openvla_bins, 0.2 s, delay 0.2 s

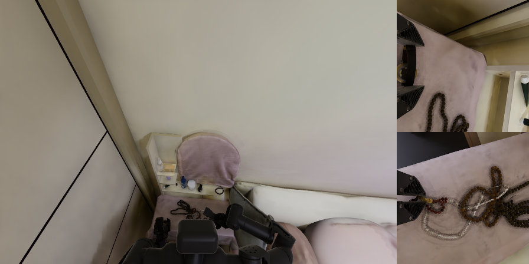R 80 666 1178, -37 52 77, 43 -63 64, 10. L -258 649 1164, -17 -3 98, 98 -12 17, 62. Camera 1339, 4 -69 -72

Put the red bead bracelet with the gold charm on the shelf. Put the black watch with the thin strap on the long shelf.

129 113 119 128 128 128 0 135 115 120 128 128 128 126
